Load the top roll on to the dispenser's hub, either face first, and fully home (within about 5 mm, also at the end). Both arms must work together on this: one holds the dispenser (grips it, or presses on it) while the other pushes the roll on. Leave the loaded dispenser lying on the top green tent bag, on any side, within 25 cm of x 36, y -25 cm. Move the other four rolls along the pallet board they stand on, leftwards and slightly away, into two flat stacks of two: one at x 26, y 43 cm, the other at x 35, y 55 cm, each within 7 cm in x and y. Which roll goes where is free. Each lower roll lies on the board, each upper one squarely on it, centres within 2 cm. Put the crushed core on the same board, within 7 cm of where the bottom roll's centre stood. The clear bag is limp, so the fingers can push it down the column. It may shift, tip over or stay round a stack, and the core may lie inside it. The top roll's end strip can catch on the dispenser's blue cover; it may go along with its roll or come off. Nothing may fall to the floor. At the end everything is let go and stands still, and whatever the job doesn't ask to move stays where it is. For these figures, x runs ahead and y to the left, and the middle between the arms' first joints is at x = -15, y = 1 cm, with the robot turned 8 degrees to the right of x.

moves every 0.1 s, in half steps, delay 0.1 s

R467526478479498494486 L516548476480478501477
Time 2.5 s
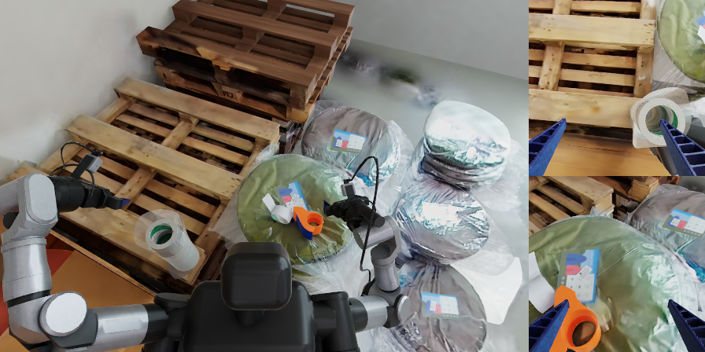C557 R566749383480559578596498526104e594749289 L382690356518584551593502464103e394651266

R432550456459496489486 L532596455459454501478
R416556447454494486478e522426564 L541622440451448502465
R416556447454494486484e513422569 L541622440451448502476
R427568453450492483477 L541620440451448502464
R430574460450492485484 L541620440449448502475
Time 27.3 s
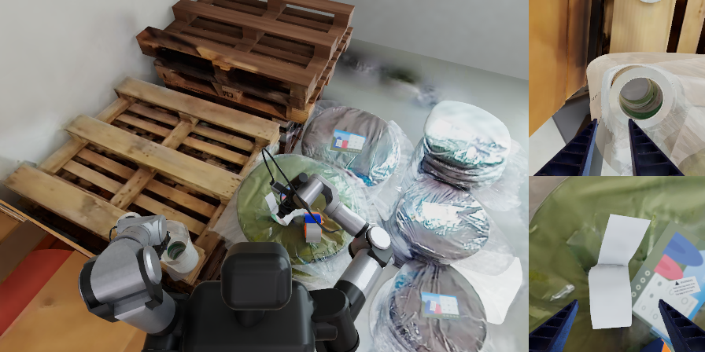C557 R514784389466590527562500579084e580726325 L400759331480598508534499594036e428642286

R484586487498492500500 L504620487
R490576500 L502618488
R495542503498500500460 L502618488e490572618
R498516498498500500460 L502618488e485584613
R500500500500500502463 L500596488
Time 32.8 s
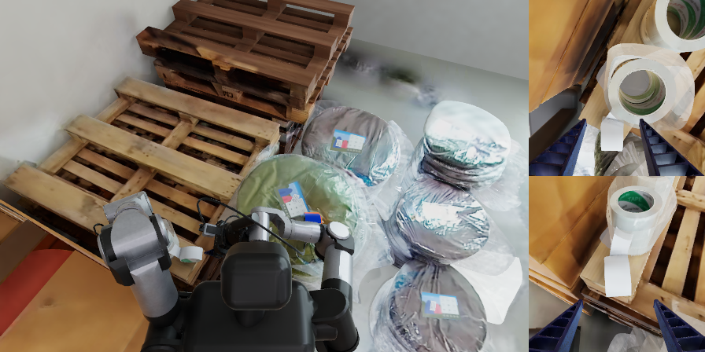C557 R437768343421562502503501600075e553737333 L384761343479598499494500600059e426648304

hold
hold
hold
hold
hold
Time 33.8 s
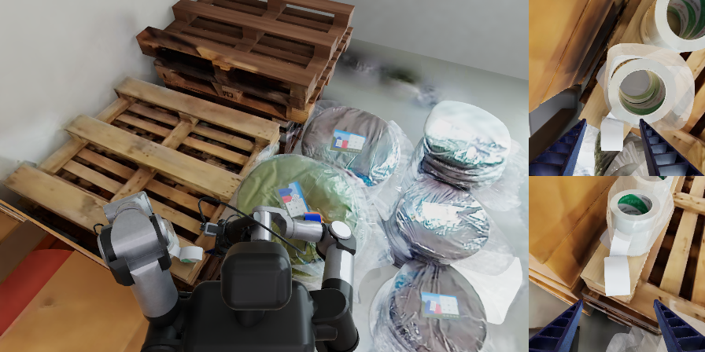C557 R438766343421562502503500600075e554736333 L384761343479598499494500600059e426648304

hold
hold
hold
hold
hold
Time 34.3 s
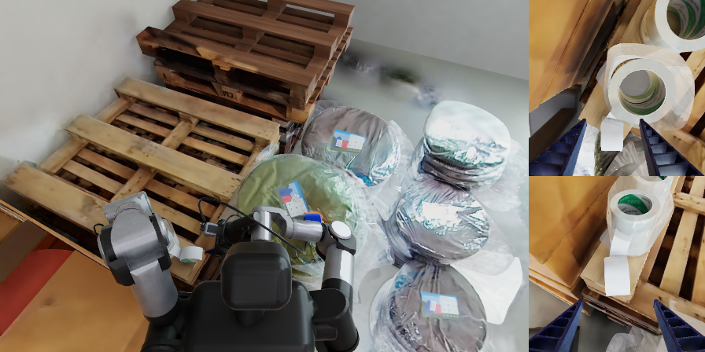C557 R438766343421562502503500600075e554736333 L384761343479598499494500600059e426648304

done
